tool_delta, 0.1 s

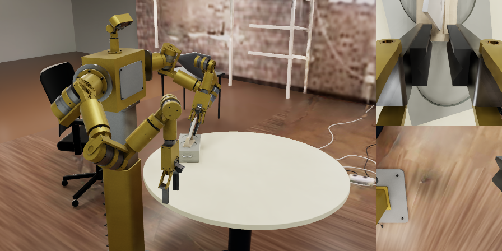R -65 770 1313, 0 100 0, -33 0 -94, 91. L 25 773 2015, -27 95 -17, -95 -23 24, 13. Camera 890, 0 34 94, 100 0 0

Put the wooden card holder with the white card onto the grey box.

R500500500500500500500 L499501501500499500496
